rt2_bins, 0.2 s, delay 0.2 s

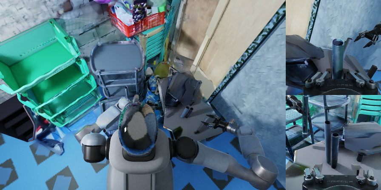R 296 -491 166, 54 61 -58, 75 -66 1, 69. L 390 -162 164, 5 -95 -29, -94 -15 32, 23. Camera -142 -14 1370, 47 0 -88, 1 -100 0

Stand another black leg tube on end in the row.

0 128 128 128 128 128 128 82 122 93 124 140 109 113 255
